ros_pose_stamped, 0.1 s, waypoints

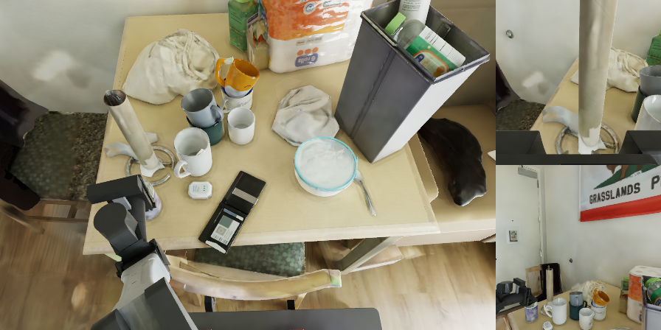R 480 244 112, 96 22 -16, 22 -98 0, 26. Camera 149 -9 788, 48 -2 -88, -4 -100 0
pose: {position: {x: 0.4802, y: 0.2441, z: 0.1116}, orientation: {x: -0.757, y: -0.085, z: -0.644, w: 0.070}}
gripper: {position: 0.0257}

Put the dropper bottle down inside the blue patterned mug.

pose: {position: {x: 0.4841, y: 0.2417, z: 0.1028}, orientation: {x: -0.759, y: -0.090, z: -0.641, w: 0.071}}
gripper: {position: 0.0246}
